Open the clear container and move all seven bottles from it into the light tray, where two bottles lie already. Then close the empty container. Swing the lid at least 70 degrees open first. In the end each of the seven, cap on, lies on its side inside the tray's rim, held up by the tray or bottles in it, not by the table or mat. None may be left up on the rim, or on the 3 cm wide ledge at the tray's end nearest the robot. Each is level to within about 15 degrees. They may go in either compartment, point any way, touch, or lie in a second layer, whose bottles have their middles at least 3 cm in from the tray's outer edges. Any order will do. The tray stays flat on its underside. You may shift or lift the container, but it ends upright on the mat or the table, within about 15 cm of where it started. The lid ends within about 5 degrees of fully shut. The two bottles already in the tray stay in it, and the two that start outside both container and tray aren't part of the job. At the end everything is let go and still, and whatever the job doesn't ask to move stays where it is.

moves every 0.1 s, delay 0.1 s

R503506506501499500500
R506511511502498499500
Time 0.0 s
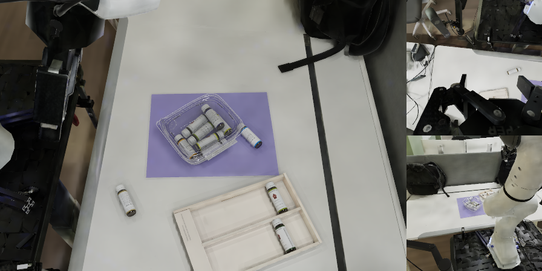C559 R454601315469590470489528595088e359536363

R511521520503496498500
R516528527504495497500
R519532531504494496500
R519534533504494496500
R519534533504495496500
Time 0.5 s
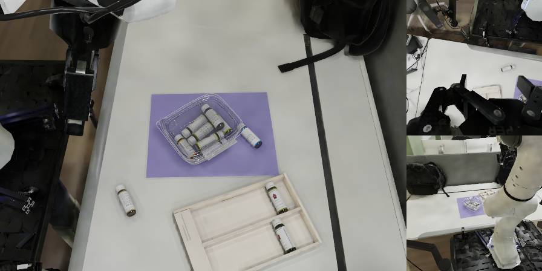C559 R458608322472592471483525595088e360536363

R519534533505495496500
R519534533505496495500
R519533532505496495500
R519533533505496495500
R519533533505495496500
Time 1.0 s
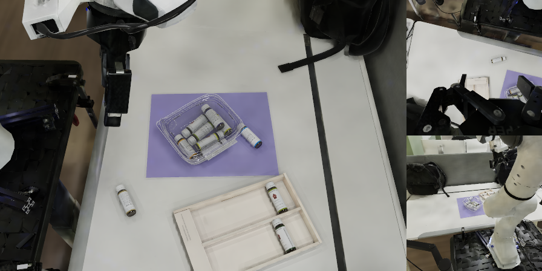C559 R465620334477594475476520595088e363536363

R519533533505495496500
R519533533505495496500
R519533533505496496500
R519533533505496496500
R519533533505496496500
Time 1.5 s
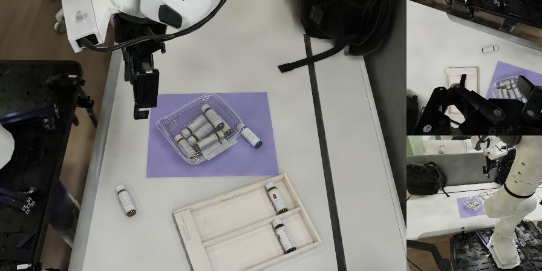C559 R471632345482596479469515594088e367536363

R519533533505495496500
R519533533505495496500
R519533534505495496500
R519533534505495496500
R519533533506495496500
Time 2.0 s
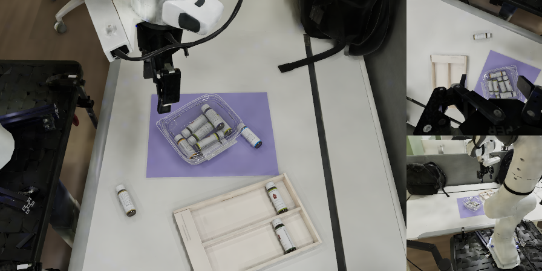C559 R478644357487598483463511592088e374536363

R519533533506495496500
R519533533506494496500
R519533533506493496500
R519533533506493497500
R519533533506493497500
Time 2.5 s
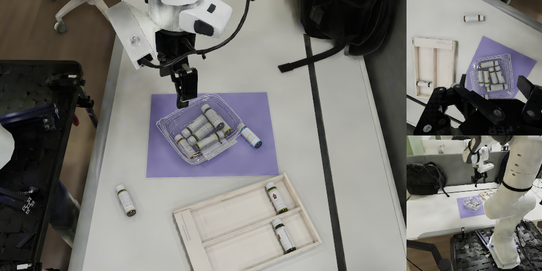C559 R484656369492599488457508590088e383537365

R520533533506493497500
R520532533506493497500
R521531533506493497500
R517521524505495497500
R518519522505495497500
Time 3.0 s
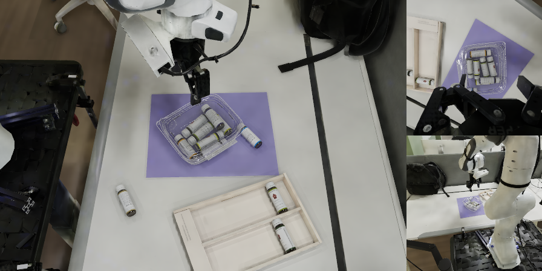C559 R489669380496600493451504587088e392539367

R518516521504496497500
R518516521504496498500
R515511517503497498500
R514510515504497498500
R513509514504497498500
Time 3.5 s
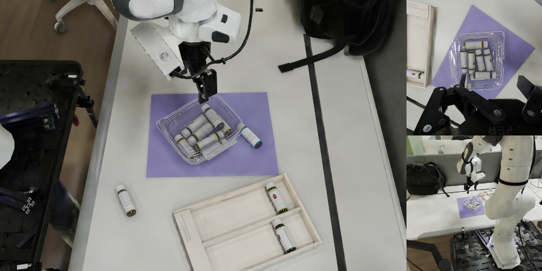C559 R492675385498600496447503585088e399541369

R512508513503497498500
R512507513503497499500
R511505511503498499500
R511505511503498499500
R511505511503498498500
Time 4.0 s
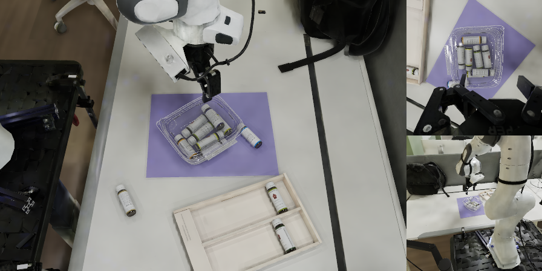C559 R494678388498600497446501584088e402543369

R510506511503498498500
R509505511502498498500
R508503509502498499500
R508501507
R508500506
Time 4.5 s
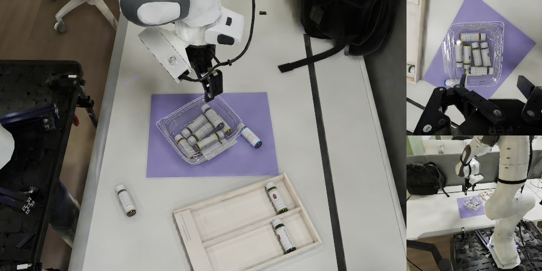C559 R495680390499600498445501583088e404544370

R507499505
R507499505
R506499504
R504500503
R502501501
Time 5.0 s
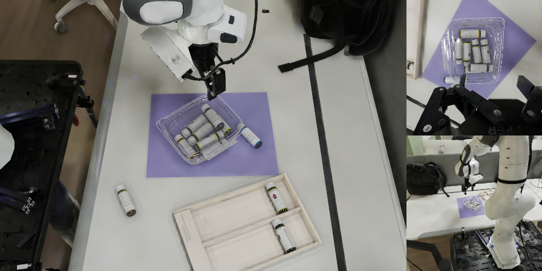C559 R497680391499600499444500583088e404544370

hold
hold
hold
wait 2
R494502498496500496500
R489504496492499493500
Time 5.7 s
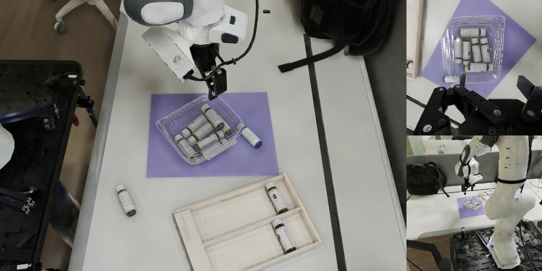C559 R497680391500600500443500582088e405544370

R479508494485498489500
R470510493481499486500
R464509493480499484500
R462507492480499483500
R463504490480499483500
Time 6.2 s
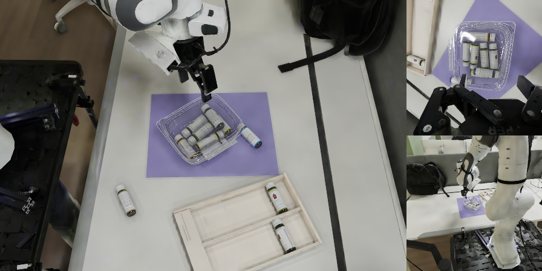C559 R493685390514597480441524577088e403544372

R464503489481500482500
R466503488481500482500
R467502485480500482500
R471501484479500481500
R474501485478499480500
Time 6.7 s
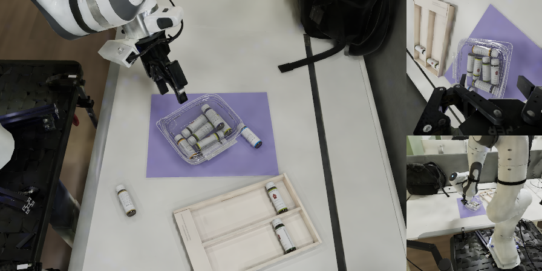C559 R481690389533585458446553565088e400543376

R480504485480499482500
R486508487483499483500
R493506489489499487500
R500506489493500491500
R504505489496500493500
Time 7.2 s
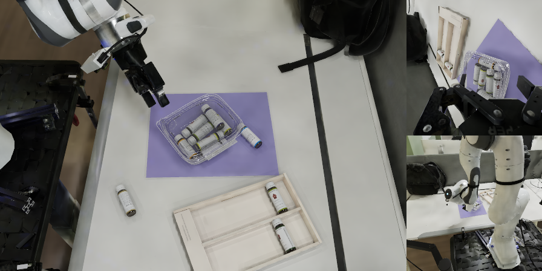C559 R473694385546568443454573551088e402545383

R507503489498500494500
R508503491498500495500
R509501491498501495500
R510501491499501495500
R511502491499500495500
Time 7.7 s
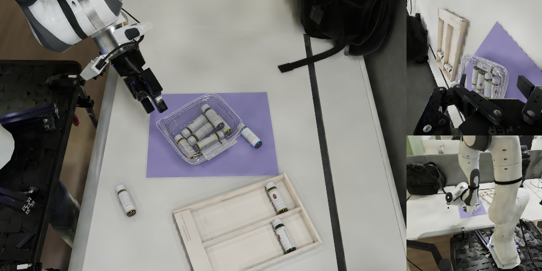C559 R472697384547567442455574550088e405547385

R512503490499500495500
R511502490499500495500
R510501492499501496500
R509499494499501496500
R508497495500500496500
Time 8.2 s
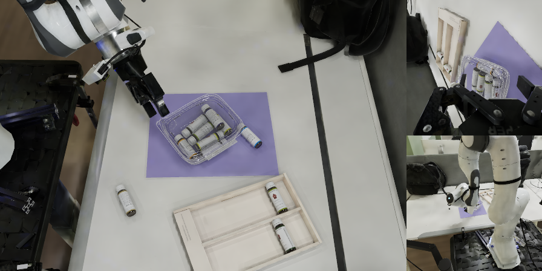C559 R473699382547566442455575549088e407549386

R508496495500500496500
R507495494500500496500
R506496495499500496500
R504496497
R502497499
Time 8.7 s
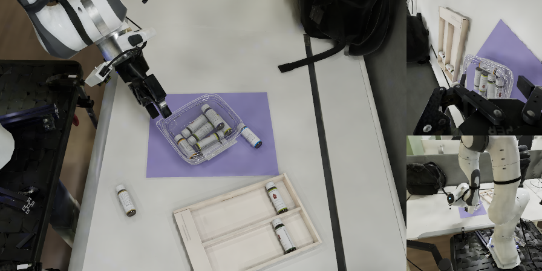C559 R475699381549565442457576549088e407549386

hold
hold
hold
hold
hold
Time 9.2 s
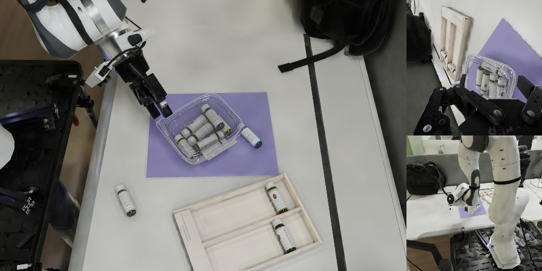C559 R475698381550564442459577549088e407549386

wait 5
R501500497
R503500494
R505500492
R507501491
R507499492
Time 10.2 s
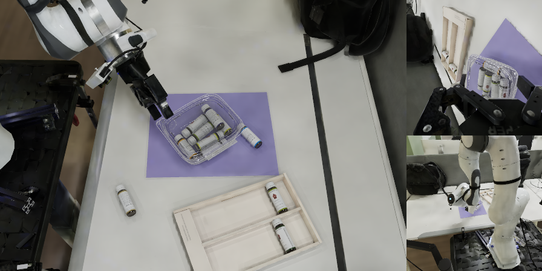C559 R476698379550563441459578548088e407549386

R506497493
R505492495
R505487497
R508478496
R509471494
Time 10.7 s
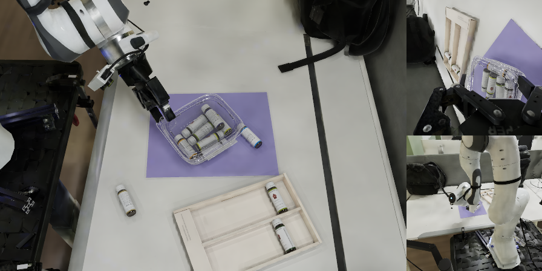C559 R478697377551562440460578548088e407548385

R513462487502500503500
R514456481502500503500
R514454476502500504500
R513455474503500504500
R511459472503499504500
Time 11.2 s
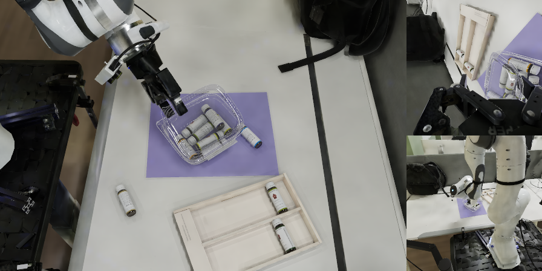C559 R486684372551561440461579547088e400544378

R511463471503499504500
R511467470503499504500
R513470469502499504500
R516474468502498503500
R519477467502498503500
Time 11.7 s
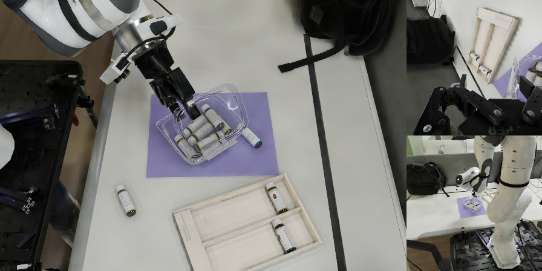C559 R493671360550562439461579548088e393540370

R523483469502497502500
R526488470502497502500
R522496482505501502500
R517502493508506501500
R513509507511512501494
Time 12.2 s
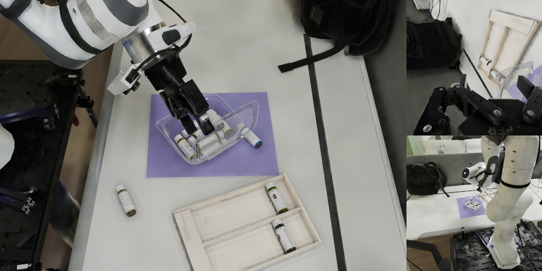C559 R499666348548563439463578551088e392539367

R510515517514516501494
R509518523515519501492
R509519528516520500500
R509520529516521499493
R508519528515522498500
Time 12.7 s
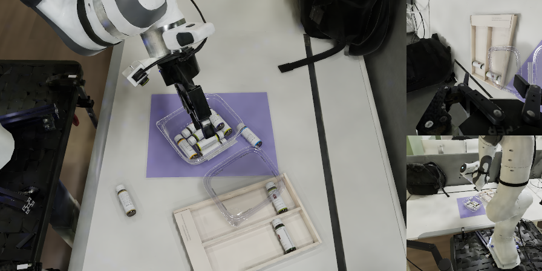C559 R500670353535573441477568570079e397541369

R508519528515523498493
R508519527515523498500
R507518527515523498494
R507517527514524498500
R507517527515524498493
